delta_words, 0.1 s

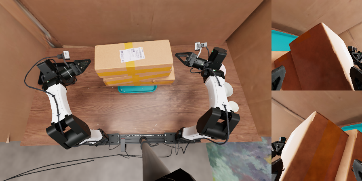R 237 583 412, -85 15 51, 41 80 44, 94. L -270 582 370, 74 15 66, 48 -80 -36, 94. Camera 900, 0 94 33, 100 1 0

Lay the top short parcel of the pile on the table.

R left 3 up 14 away 3 tipaway 2 ccw 1 L right 4 up 13 away 1 tipaway 2 cw 1
